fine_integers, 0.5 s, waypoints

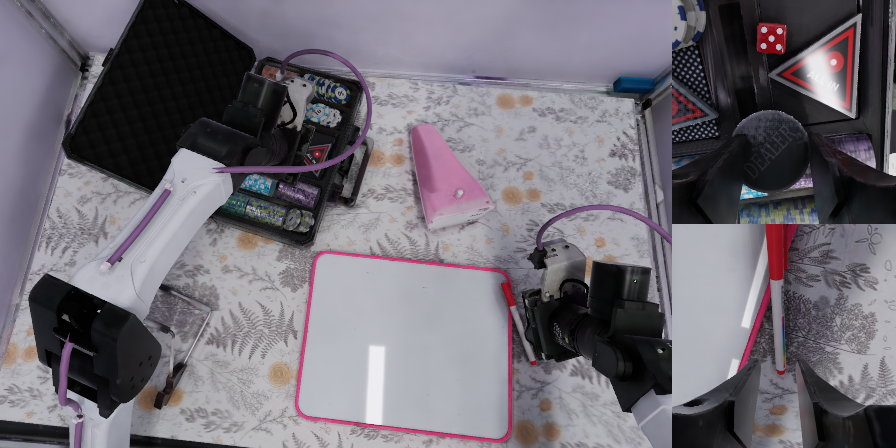R 277 -306 68, 32 11 -94, 33 -94 0, 27. L 528 117 67, 47 -22 -86, -33 -94 5, 41. Camera 222 3 759, 28 2 -96, 7 -100 0
27747,-30562,6805,-29989,-5119,-5246,2748,52785,11681,6745,28588,-4695,7764,4056

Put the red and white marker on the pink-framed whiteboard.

27540,-30731,5192,-30021,-5058,-5161,2783,52681,11813,7314,28601,-4621,7752,0
